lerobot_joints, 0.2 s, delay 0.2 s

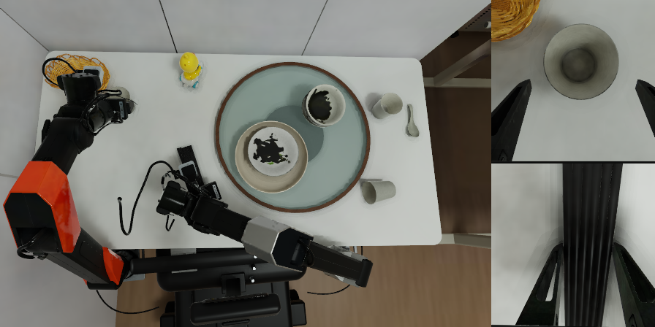R joints 70 140 -119 53 -16 45, 217 99 12, 37 15 -92, 36 -93 -1, 38. L joints -3 115 -84 24 0 -1, 448 323 92, 58 0 -82, -1 -100 -1, 86. Camera 150 7 853, 17 -5 -98, -1 -100 5
{"right_j1.pos": 70.0, "right_j2.pos": 139.6, "right_j3.pos": -119.0, "right_j4.pos": 53.0, "right_j5.pos": -16.5, "right_j6.pos": 45.2, "right_grip.pos": 42, "left_j1.pos": -3.1, "left_j2.pos": 115.1, "left_j3.pos": -83.7, "left_j4.pos": 24.1, "left_j5.pos": -0.1, "left_j6.pos": -0.5, "left_grip.pos": 96}

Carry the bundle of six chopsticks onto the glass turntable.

{"right_j1.pos": 70.0, "right_j2.pos": 139.5, "right_j3.pos": -119.6, "right_j4.pos": 53.5, "right_j5.pos": -16.5, "right_j6.pos": 45.2, "right_grip.pos": 0, "left_j1.pos": -3.1, "left_j2.pos": 115.1, "left_j3.pos": -83.7, "left_j4.pos": 24.1, "left_j5.pos": -0.1, "left_j6.pos": -0.5, "left_grip.pos": 97}
